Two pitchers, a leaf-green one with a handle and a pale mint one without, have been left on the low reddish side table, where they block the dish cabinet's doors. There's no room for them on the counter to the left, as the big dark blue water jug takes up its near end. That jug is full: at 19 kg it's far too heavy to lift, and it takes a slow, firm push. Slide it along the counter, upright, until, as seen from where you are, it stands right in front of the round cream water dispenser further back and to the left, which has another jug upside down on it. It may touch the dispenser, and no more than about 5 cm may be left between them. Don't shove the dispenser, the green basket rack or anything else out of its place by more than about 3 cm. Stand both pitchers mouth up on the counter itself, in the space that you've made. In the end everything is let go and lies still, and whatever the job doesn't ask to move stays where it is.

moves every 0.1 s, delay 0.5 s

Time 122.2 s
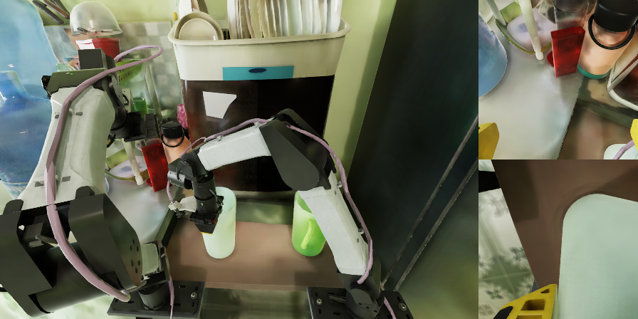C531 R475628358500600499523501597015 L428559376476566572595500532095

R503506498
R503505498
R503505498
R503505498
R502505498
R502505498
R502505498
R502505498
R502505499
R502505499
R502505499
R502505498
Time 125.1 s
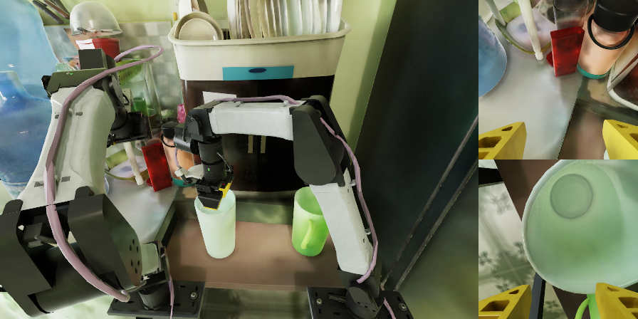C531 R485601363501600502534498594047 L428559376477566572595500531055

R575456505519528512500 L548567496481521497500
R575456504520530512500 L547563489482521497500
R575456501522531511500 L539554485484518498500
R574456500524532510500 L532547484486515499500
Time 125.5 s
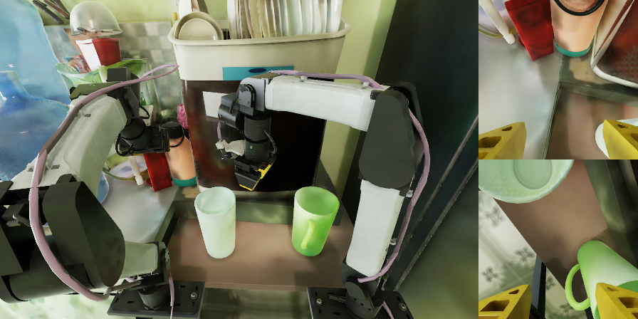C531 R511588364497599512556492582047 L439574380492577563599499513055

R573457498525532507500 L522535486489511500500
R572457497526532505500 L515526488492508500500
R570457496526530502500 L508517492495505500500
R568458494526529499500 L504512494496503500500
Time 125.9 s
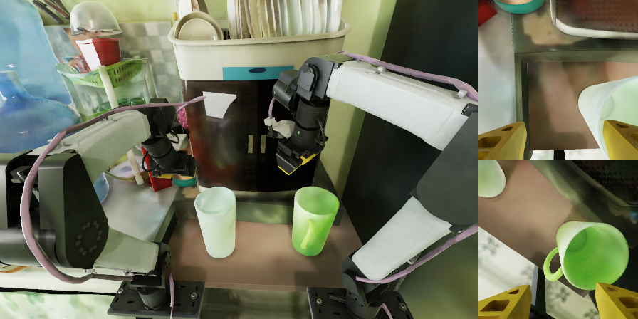C531 R537577366495596528581488557047 L454594379507590543599497490055

R557460491524523496500 L501510495497502500500
R546462490522518495500 L501510495497501500500
R529467492518510494500 L501509495497501500500
R517471494515505494500 L501510495497501500500
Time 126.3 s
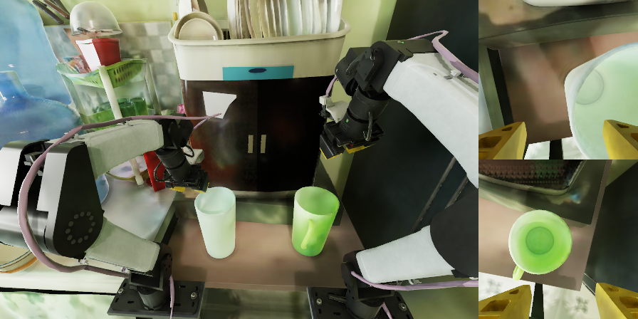C531 R564568365506588547598485516047 L462603375512594533598495479055

R505475498513500495500 L501508495497501500500
R499477500512498495500 L501505497
R498478500511497495500 L501502498
R497479501510497495500
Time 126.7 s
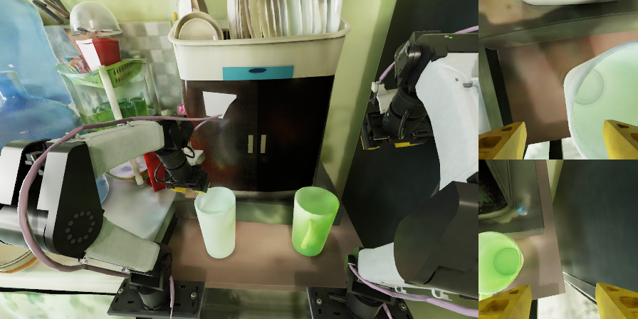C531 R585561361525581554597483480047 L462604375512594533597495478055

R497480501510497496500
R497480500510497496500
R497482500509497496500
R498486500506498497500
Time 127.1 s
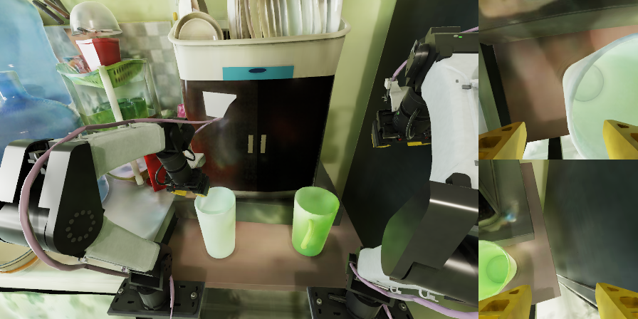C531 R588560360529578555595483475047 L462606374512594531597494478055

R500491502503499498500
R500495502
R501497502
hold
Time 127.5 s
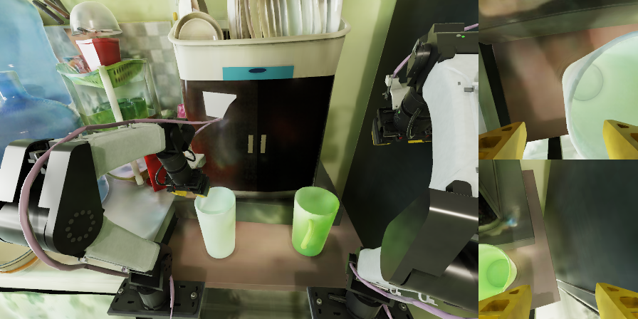C531 R588557360529575559595482475047 L462606374513595530597494478055

hold
hold
hold
hold
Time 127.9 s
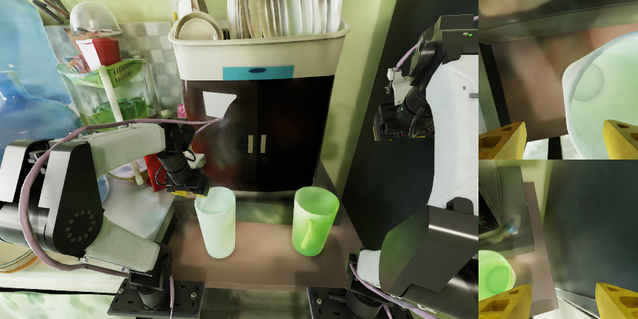C531 R587554359530571563595481476047 L462606374513595530597494478055

L503501503
L507502507502500499500
L509514509
L508526512
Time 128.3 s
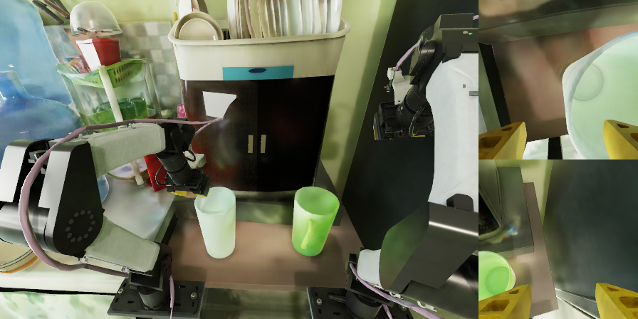C531 R587554360531571563595481476047 L462606374513595530597494478055

L505530509500498500500
L502524508500497500500
L501510510502497500500
L501502509503497500500
L500500508502497500500
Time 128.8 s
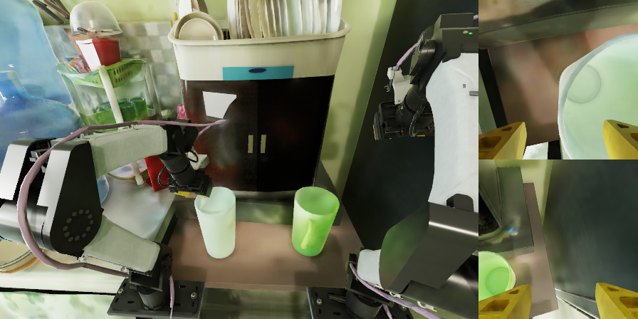C531 R587554360531571563595481476047 L464609375514594530597494475055

L500500505
L499501504
L499501504
L499500503
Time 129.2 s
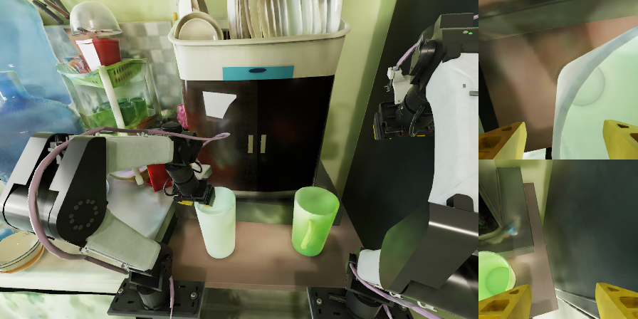C531 R587554360531571563595481476047 L465616375514595528597494475055

L499500503
L499499502
hold
hold
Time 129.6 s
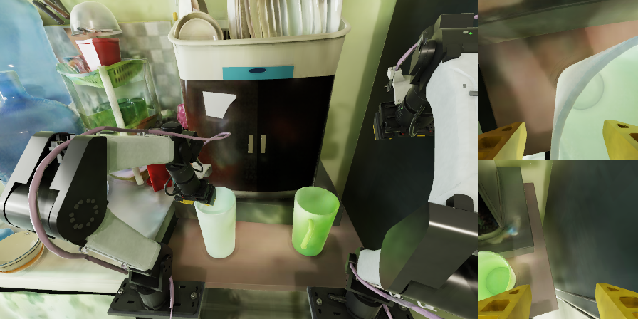C531 R587554360531571563595481476047 L466616376514595529597493476055

hold
hold
hold
hold
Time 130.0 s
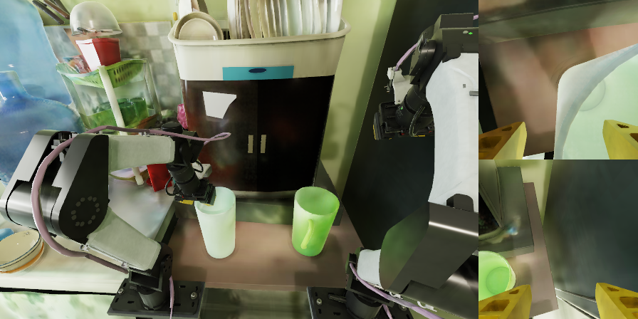C531 R587554360530571563595481476047 L465617376513595529597494477055

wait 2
L501499501501501500460
L501499501501501500460
L500499501501501500465
L500499500500500500485
L501499500500500499492
L502499500500501499492
L501499500500500499492
L502499500
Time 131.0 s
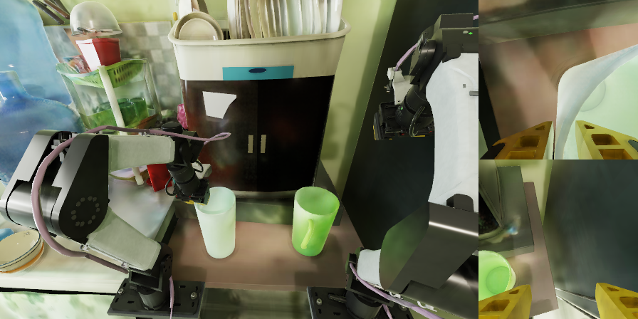C531 R587554360530571563595481476047 L465617376512595530597495477013

L502499500
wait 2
L501496499
L500493498499500499492
L497484497
L495475498499498499492
L484465497500493498492
L473459496500487497492
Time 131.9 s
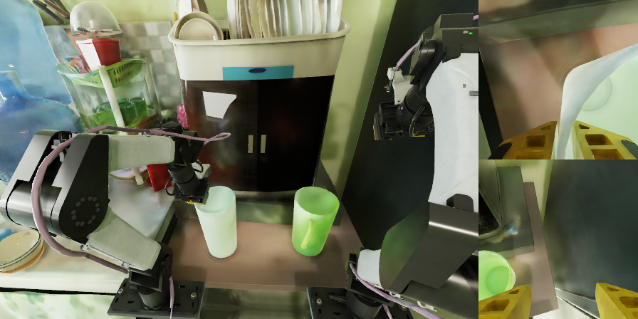C531 R587554360530571563595481476047 L465617376512595530597495477009

L457456489501479496492
L448457483502474495492
L439462476502468495492
L436465473502465496492
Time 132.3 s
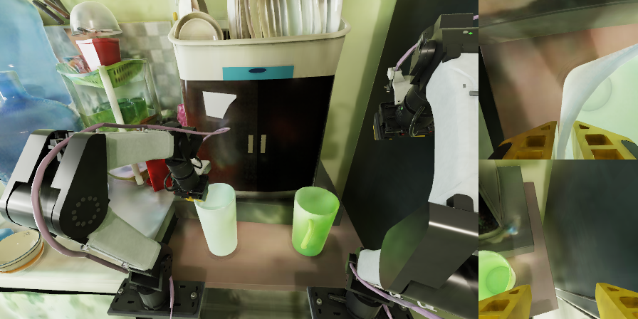C531 R587554360530571563595481476047 L465612377513595529597494479009

L435469472502464497492
L435471473503464498492
L432476474502464499492
L430480476501464500492
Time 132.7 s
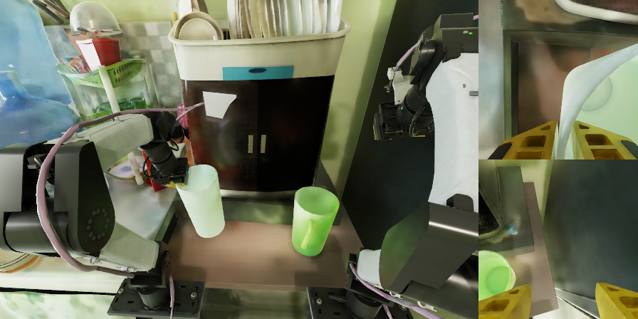C531 R587554360530571563595481476047 L450598376508593537599490504009

L428489478498465500492
L425496478496464500492
L425504477494463499492
L424508476493463500492
